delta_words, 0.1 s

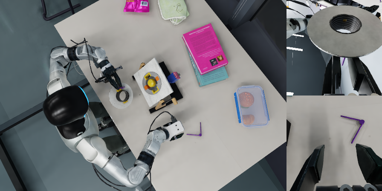R 172 1159 122, 71 64 31, 40 0 -92, 48. L -106 1021 288, 55 5 -83, 78 32 53, 12. Camera 1229, 0 97 24, 100 0 0

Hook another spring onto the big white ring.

R right 25 down 9 near 13 tipnear 2 cw 11 tipright 2 open 1 L tipaway 0 close 12
